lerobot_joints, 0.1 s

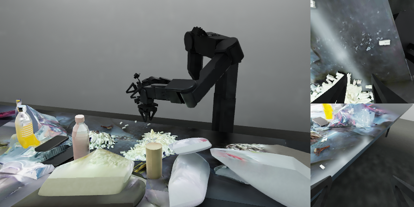R joints 3 6 -1 -112 -5 -1 43, 437 -236 126, 92 -2 -39, -1 -100 2, 99. L joints 62 -25 -88 89 64 0 -78, 422 60 66, 2 -3 -100, -91 -40 -1, 39. Camera 1005 1739 811, -33 -88 -34, -94 35 0
{"right_j1.pos": 2.8, "right_j2.pos": 5.6, "right_j3.pos": -1.1, "right_j4.pos": -112.3, "right_j5.pos": -4.6, "right_j6.pos": -0.8, "right_j7.pos": 42.6, "right_grip.pos": 99, "left_j1.pos": 61.6, "left_j2.pos": -25.0, "left_j3.pos": -87.8, "left_j4.pos": 88.7, "left_j5.pos": 63.9, "left_j6.pos": 0.2, "left_j7.pos": -78.0, "left_grip.pos": 39}

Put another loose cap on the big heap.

{"right_j1.pos": 2.8, "right_j2.pos": 5.4, "right_j3.pos": -0.9, "right_j4.pos": -112.2, "right_j5.pos": -4.3, "right_j6.pos": -0.9, "right_j7.pos": 42.5, "right_grip.pos": 99, "left_j1.pos": 59.5, "left_j2.pos": -18.3, "left_j3.pos": -90.7, "left_j4.pos": 88.1, "left_j5.pos": 63.1, "left_j6.pos": 8.9, "left_j7.pos": -78.0, "left_grip.pos": 39}
